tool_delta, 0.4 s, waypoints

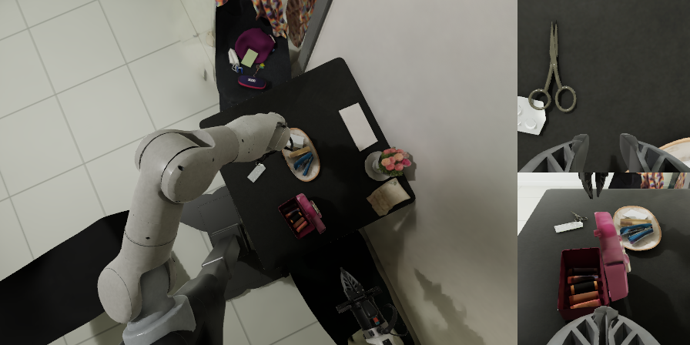R 283 735 -278, -37 50 78, 91 0 43, 0. L 47 857 156, 3 100 2, 46 -3 89, 22. Camera 940, 1 100 7, 100 -1 0

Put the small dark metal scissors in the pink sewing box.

R500500500500500500500 L534453500504501509499
